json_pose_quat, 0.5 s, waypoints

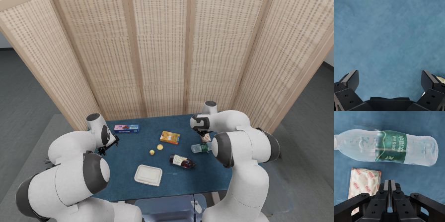R 584 -225 128, 0 1 -100, -30 95 0, 1. L 407 416 187, 0 0 -100, -78 62 0, 85. Camera -121 -5 1103, 70 5 -71, 4 -100 -3
{"right": {"position": [0.584, -0.225, 0.128], "rotation": [0.002, -0.154, 0.988, 0.002], "gripper": 0.001}, "left": {"position": [0.407, 0.416, 0.187], "rotation": [0.001, 0.433, -0.901, 0.002], "gripper": 0.085}}

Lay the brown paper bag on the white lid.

{"right": {"position": [0.623, -0.254, 0.105], "rotation": [0.003, -0.100, 0.995, 0.002], "gripper": 0.064}}
